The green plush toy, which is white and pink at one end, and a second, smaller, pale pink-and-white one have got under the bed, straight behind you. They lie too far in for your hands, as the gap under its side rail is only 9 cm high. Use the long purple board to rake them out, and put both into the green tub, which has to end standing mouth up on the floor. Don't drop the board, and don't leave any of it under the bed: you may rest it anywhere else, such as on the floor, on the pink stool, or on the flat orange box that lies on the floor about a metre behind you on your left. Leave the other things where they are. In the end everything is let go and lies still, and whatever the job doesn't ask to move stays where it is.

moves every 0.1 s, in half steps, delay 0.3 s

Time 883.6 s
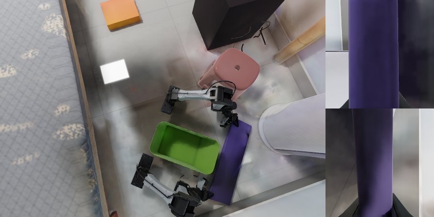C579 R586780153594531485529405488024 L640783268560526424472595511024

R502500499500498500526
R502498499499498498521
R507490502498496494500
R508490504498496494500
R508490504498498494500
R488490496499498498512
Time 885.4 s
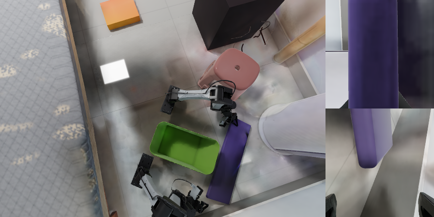C579 R568770145584551484545416470083 L638783269560527424471595511024

R444436497531538510500 L516340492471502485490
R460460496523528504505 L518358491472502489490
R454458498520528503500 L512362491471502490490
R439466508525532510500 L505362490471504490490
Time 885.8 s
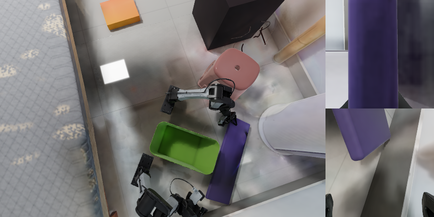C579 R561758145577560481546426451091 L635777270561526425472596510024

R440462511522530509500 L504376488472504493490
R458462503515526501500 L508388486474506493490
R467484502514520503500 L509402488476504494490
R469496503513516506500 L509412490479504495490
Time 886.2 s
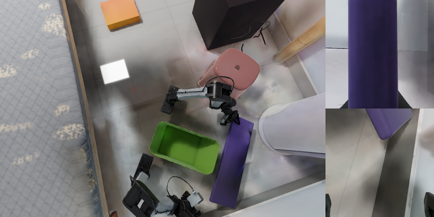C579 R553751147571567479543435437094 L636768271563521425475597505024

R475496503510514503500 L509414490481504494490
R479492501507512502500 L509412490480504492490
R477496502508512504500 L510418492483504494490
R477498502508512504500 L506442493485502499490
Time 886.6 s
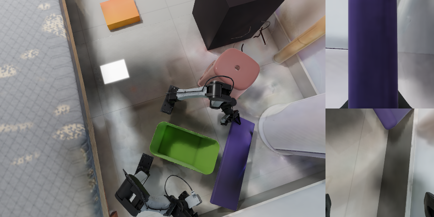C579 R548747148568570477538440430094 L636766270562519424475597503024

R479498501508510504500 L503472497489500504490
R485500499505508502500 L504496500492498507490
R489502500504506500500 L505504502496496508490
R493502498504506500500 L506504504500496504490
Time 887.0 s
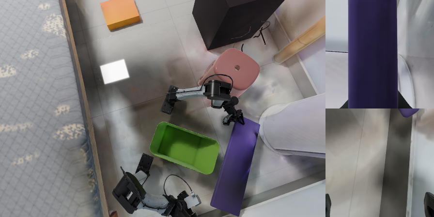C579 R546745149566571476536442427094 L636755269560510421481598497024

R493504498 L506504504
R493504498 L506504504
R493504498 L506502504
R493504498 L506502504
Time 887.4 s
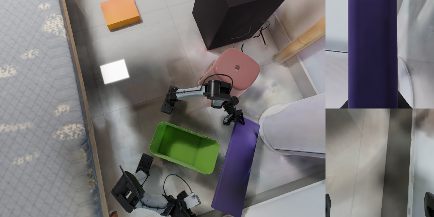C579 R545745149565572476535443426094 L636755269560510421478597495024

R496502500 L505500502
L504498500
hold
hold
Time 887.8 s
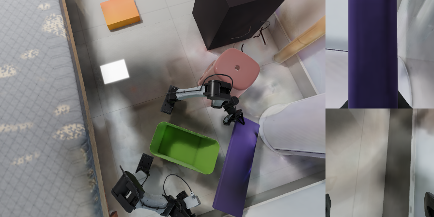C579 R545745149565572475534444425094 L637755269561511421477597495024

hold
hold
hold
hold
hold
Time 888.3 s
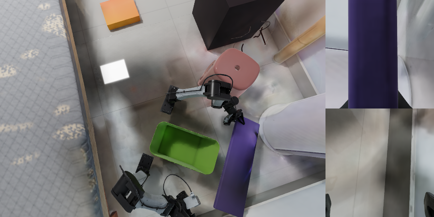C579 R544745149565572475534444424094 L637755269561511422477597496024

hold
hold
hold
hold
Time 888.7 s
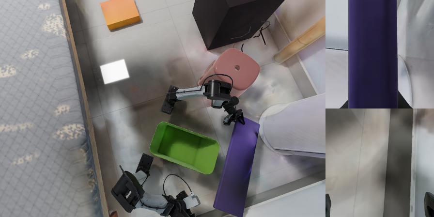C579 R544745149565572475534444424094 L637755269561511422477597496024

hold
L475466513490494502490
L453430528482488502490
L436402541474482505490
L434392548469480509490
L439400554466476512490
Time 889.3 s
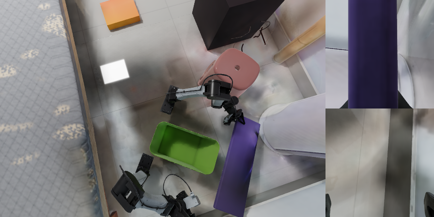C579 R544745149565572475534444424094 L636753270562509422479598495024

L442414562465472515490
L447422571463470516490
L452422579461466516490
L455422587458464513490
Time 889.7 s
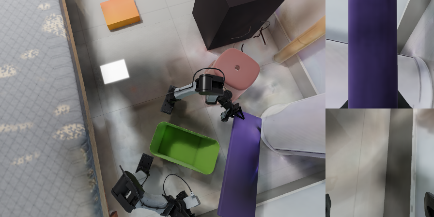C579 R544745149565572475534444424094 L625732276567497425483597481024

L457422591455462512490
L456430595451462512490
L456434599448460510490
L456440606447460507490
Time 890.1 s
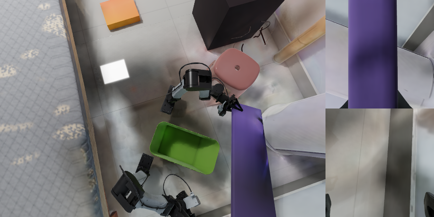C579 R544745149565572475534444424094 L615715286574486434485592464024

L455442610444458505490
L454450613442460504490
L453454615439460501490
L458468611441462502490
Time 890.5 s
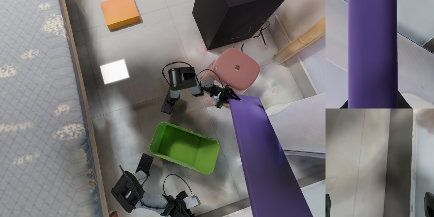C579 R544745149565572475534444424094 L605699298580473447492583445024

L463476607443464502490
L472486598449466500490
L472494598449466500490
L470500603449466500490
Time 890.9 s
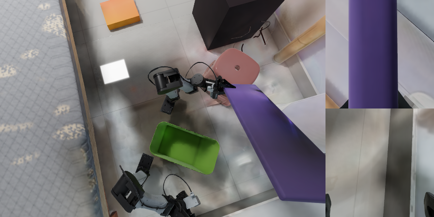C579 R544745149565572475534444424094 L595687311584459464502569428024

L468500599452466498490
L466498600451466495490
L463502603449466493490
L468510599451468495490
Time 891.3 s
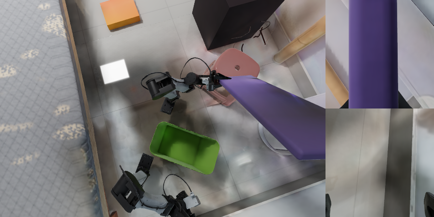C579 R544745149565572475534444424094 L588681320584451478510555417024

L463510603450466493490
L456512608450466491490
L459512598456468491490
L457514599453468489490
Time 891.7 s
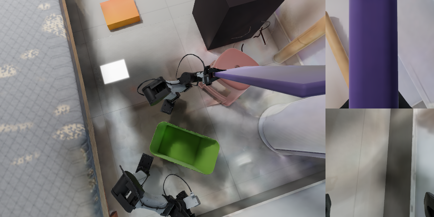C579 R544745149565572475534444424094 L581677330583444493519540410024

L452518603453468488490
L456520595457470488490
L453524598457470486490
L445524599458468484490
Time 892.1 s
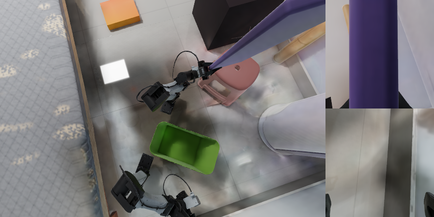C579 R544745149565572475534444424094 L574674340579439509528523407024

L448524590463468486490
L445526588462470484490
L439528590462470484490
L446532584468470488490
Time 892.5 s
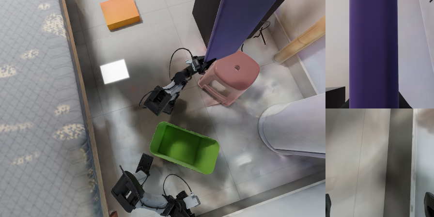C579 R544745149565572475534444424094 L567673351573437527536502407024

L444534585467470486490
L440538586467470486490
L444538580471470490490
L440536580470470488490
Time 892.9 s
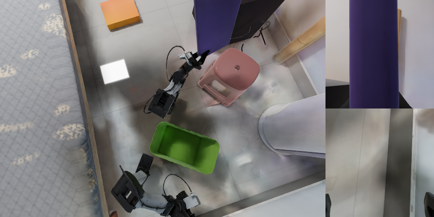C579 R544745149565572475534444424094 L558673361564436543542482411024

L435534579472470489490
L440534575476470492490
L438534576475470490490
L436528575478470491490
